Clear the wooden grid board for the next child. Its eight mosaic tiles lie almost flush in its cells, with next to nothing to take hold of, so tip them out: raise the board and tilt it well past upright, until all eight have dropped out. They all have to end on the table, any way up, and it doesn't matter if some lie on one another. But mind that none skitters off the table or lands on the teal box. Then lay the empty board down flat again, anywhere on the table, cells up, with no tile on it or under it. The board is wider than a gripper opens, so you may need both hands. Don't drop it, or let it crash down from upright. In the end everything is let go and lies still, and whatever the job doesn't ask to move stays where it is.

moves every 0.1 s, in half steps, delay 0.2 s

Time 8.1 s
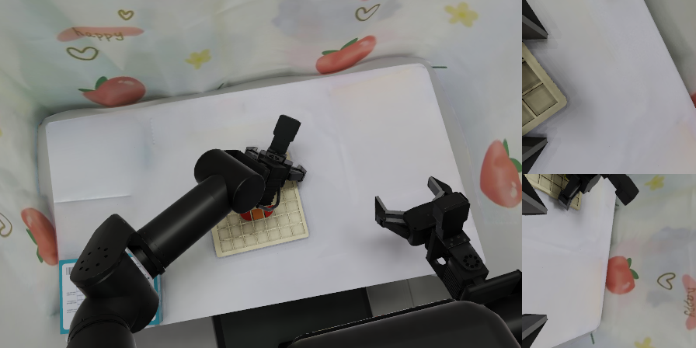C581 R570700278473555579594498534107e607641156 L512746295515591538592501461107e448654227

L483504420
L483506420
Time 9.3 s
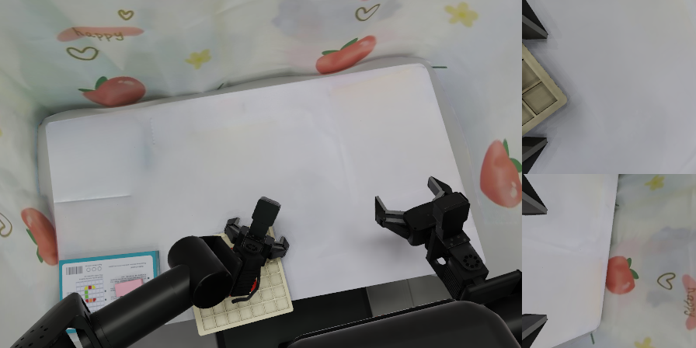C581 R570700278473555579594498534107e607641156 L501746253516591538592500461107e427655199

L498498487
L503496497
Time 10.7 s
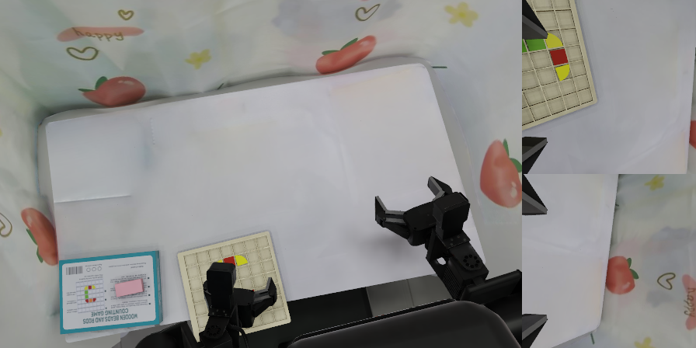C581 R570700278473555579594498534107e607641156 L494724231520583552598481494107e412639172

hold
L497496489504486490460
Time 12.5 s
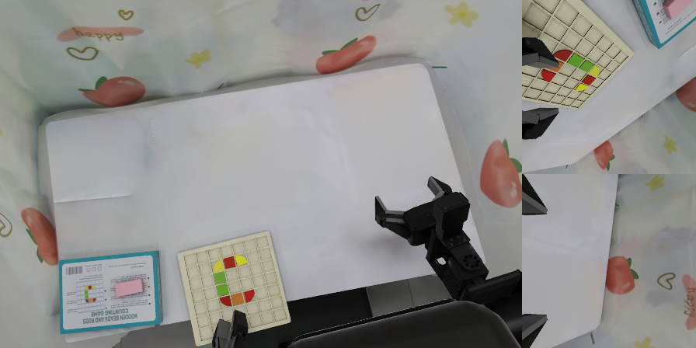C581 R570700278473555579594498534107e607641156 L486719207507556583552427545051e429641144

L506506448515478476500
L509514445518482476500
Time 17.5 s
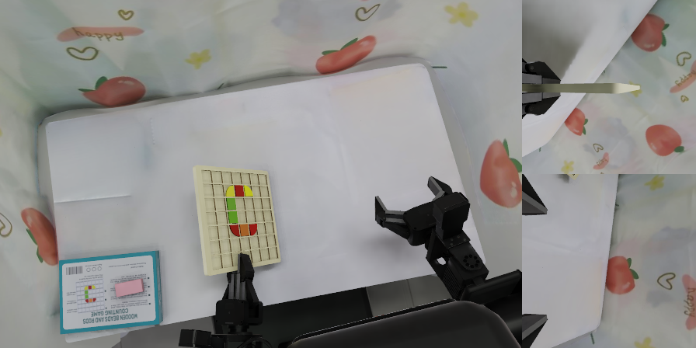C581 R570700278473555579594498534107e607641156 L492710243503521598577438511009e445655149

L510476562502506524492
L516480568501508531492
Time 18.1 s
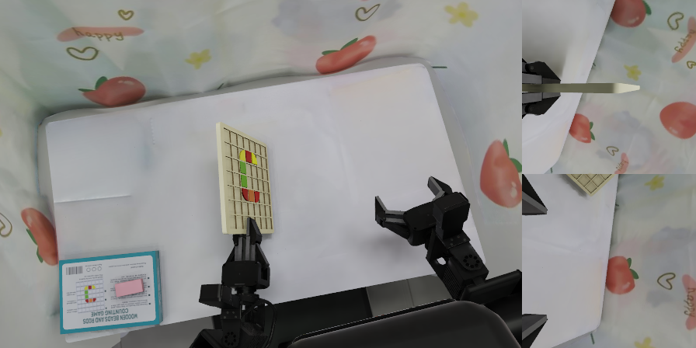C581 R570700278473555579594498534107e607641156 L496707259503524597593463506009e441658156

L529488550502510535492e515516522
L533494532502508535492
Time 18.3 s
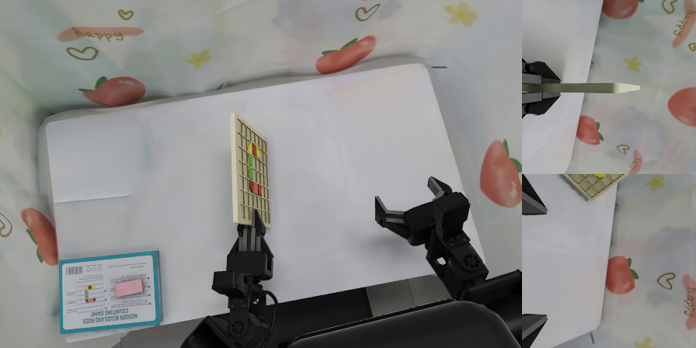C581 R570700278473555579594498534107e607641156 L499707265504525597597477502009e442659159

L534496522505510535492
L540498510505510535492
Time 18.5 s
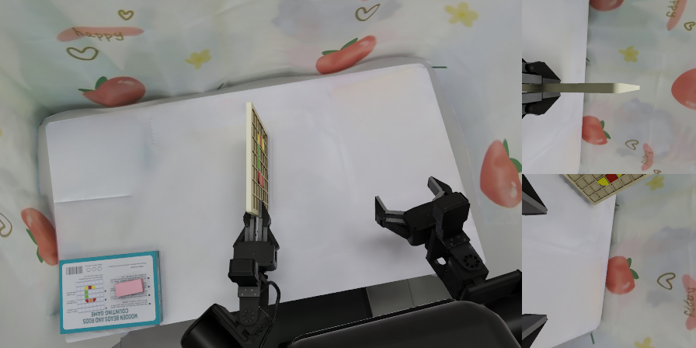C581 R570700278473555579594498534107e607641156 L501707268503525597600491500009e443660161

L538498503504510537492
L541498501504510534492
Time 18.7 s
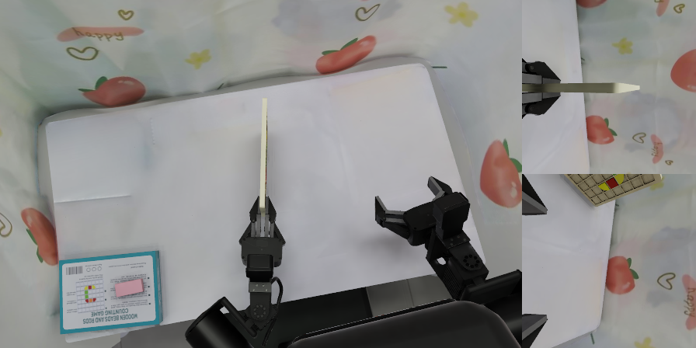C581 R570700278473555579594498534107e607641156 L504708269503525597600505496009e444661163

L540498499505510535492
L540502496505510535492
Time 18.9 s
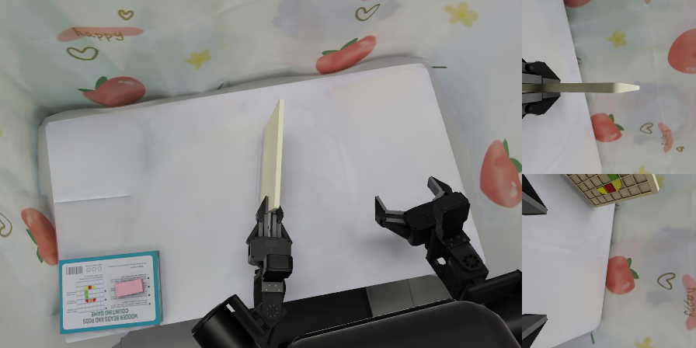C581 R570700278473555579594498534107e607641156 L508708269503524597598519492009e445662164

L540504496505510535492
L537508496505510532492
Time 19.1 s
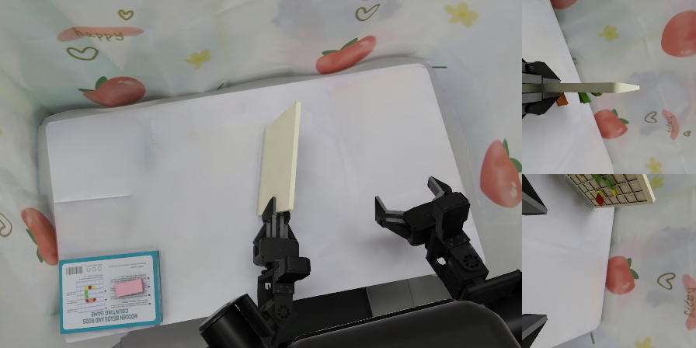C581 R570700278473555579594498534107e607641156 L511709268503523597594532489009e446663166

L531508496505508527492
L524508495505506521492e523508502
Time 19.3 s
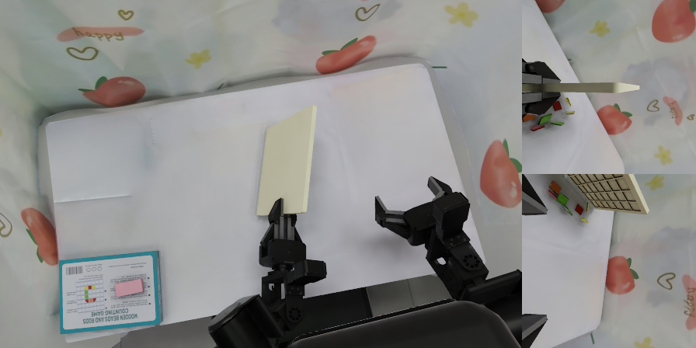C581 R570700278473555579594498534107e607641156 L515710267503522597589544487009e448664167

L516502498504504510492e517504497
L514506497502502507492
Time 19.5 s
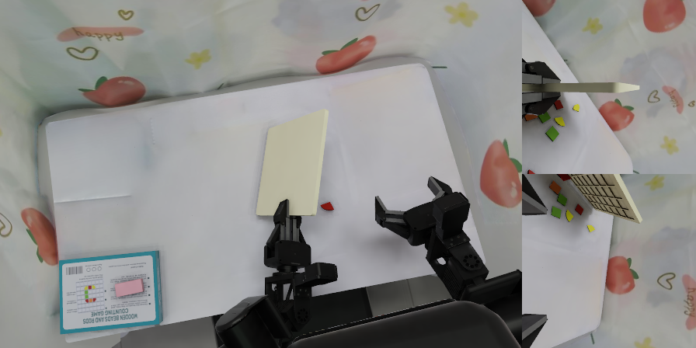C581 R570700278473555579594498534107e607641156 L517711267503520598584552486009e450665168

L511506497502502513492
L515506495502504513492
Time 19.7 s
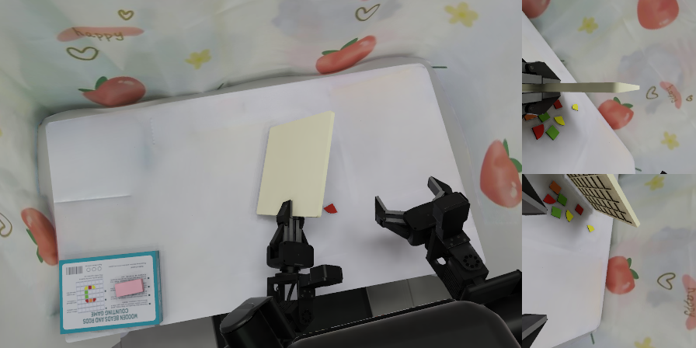C581 R570700278473555579594498534107e607641156 L517711267503520598583554486009e451665167

L516504498503504511492
L514504500505504513492
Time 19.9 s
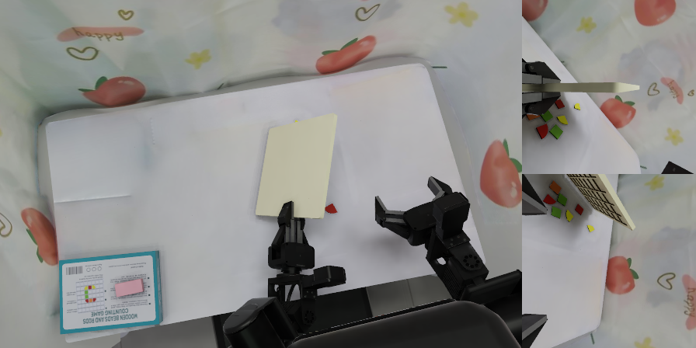C581 R570700278473555579594498534107e607641156 L519712266503520598580559485009e452666168

L513502498503502511492
L508500500
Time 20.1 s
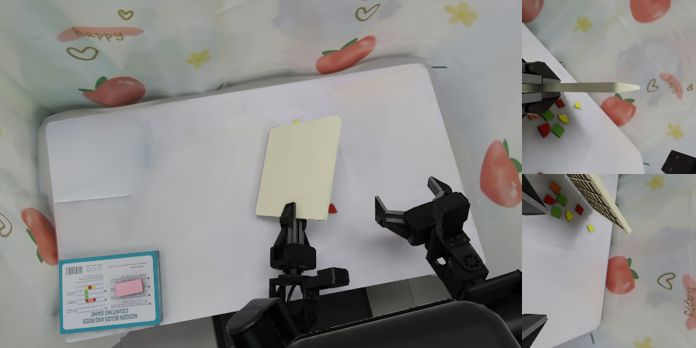C581 R570700278473555579594498534107e607641156 L520713266504519598577563485009e453666168

L507498501
L504498501
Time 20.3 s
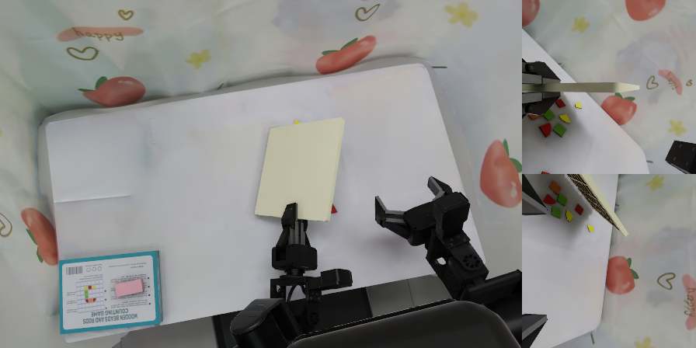C581 R570700278473555579594498534107e607641156 L520714266503519598575564485009e453666169

L504496501
L504496501
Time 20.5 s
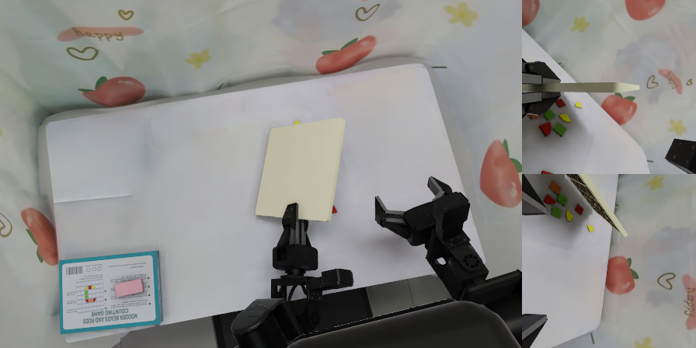C581 R570700278473555579594498534107e607641156 L520714266503519598575565485009e454666169

L504496501
L504496501
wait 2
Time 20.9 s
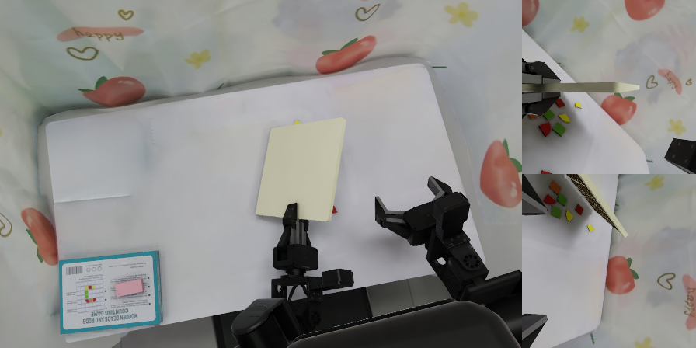C581 R570700278473555579594498534107e607641156 L521713266503519598575565485009e454666169

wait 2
L489488506497496483492
L476476510494494466492
L461474512494490463492
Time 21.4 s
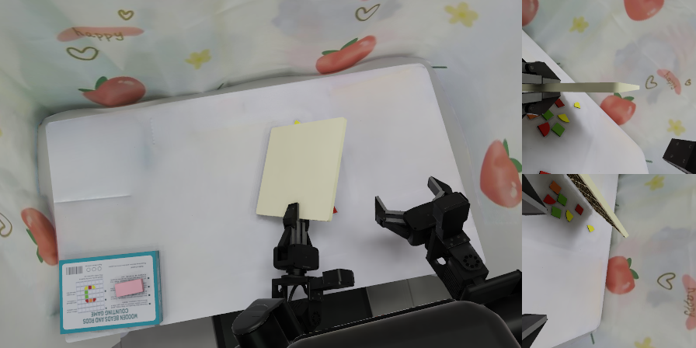C581 R570700278473555579594498534107e607641156 L521712266504519598579560485009e453666168

L458478512495488465492
L458480512495486465492
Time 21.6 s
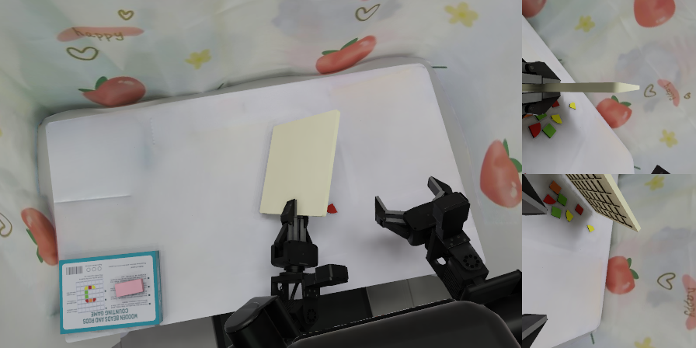C581 R570700278473555579594498534107e607641156 L517709268503521598587548487009e451665167

L455484512495486465492
L455488512498486465492
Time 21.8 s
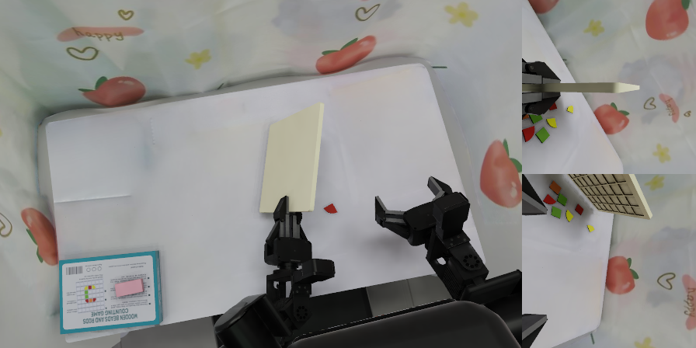C581 R570700278473555579594498534107e607641156 L514706270501522598593535491009e449664165

L454492511498484465492
L452498510498484468492
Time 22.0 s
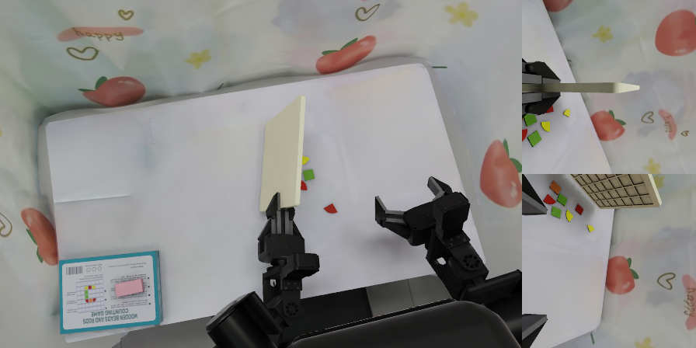C581 R570700278473555579594498534107e607641156 L510704271500523597597522495009e448663164

L451500508499484466492
L452502507501484465492
